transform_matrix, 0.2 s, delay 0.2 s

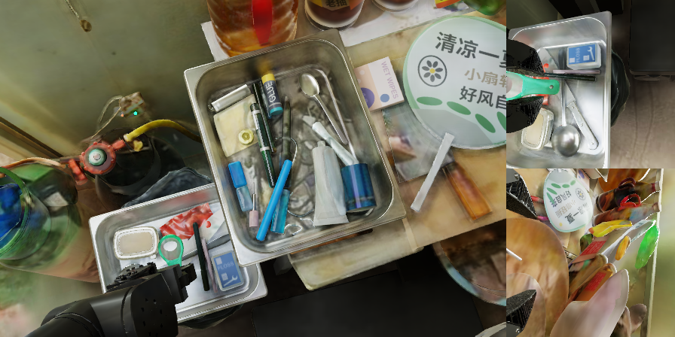R 267 -438 278, 75 32 -58, 39 -92 -2, 92. L 262 404 -140, 22 -11 -97, -1 99 -12, 25. Camera 167 290 757, 27 -8 -96, -24 -97 1
right matrix: 0.542 0.385 0.747 0.267 0.210 -0.923 0.324 -0.438 0.814 -0.018 -0.581 0.278; gripper: 0.092
left matrix: -0.976 -0.012 0.217 0.262 -0.037 0.993 -0.110 0.404 -0.214 -0.115 -0.970 -0.140; gripper: 0.025

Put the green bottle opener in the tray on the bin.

left matrix: -0.983 0.001 0.183 0.241 -0.018 0.995 -0.099 0.408 -0.183 -0.100 -0.978 -0.231; gripper: 0.000
